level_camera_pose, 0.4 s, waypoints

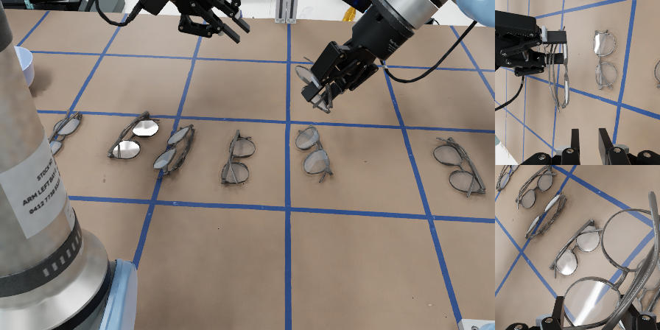R 123 418 568, -59 80 -8, 65 54 54, 53. L -12 350 665, 73 68 -3, -68 73 -6, 20. Camera 572, 1 72 70, 100 -1 0
R531604392441580492565554554053 L497587416573568497432573494020

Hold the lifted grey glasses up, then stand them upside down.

R522598397425566490554568550012 L507590415574568497432573495020
